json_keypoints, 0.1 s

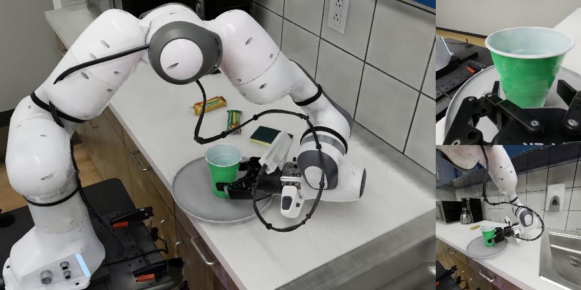R 400 6 51, -59 76 -27, 80 60 -4, 88. Camera -30 -799 818, 37 72 -59, 89 -46 -1
{"arm": {"points": [470.3, -85.6, 83.6, 356.8, -26.6, 52.8, 442.8, 38.4, 49.0]}}

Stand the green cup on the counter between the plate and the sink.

{"arm": {"points": [459.6, -82.1, 90.1, 348.1, -22.5, 53.6, 434.7, 41.7, 52.9]}}
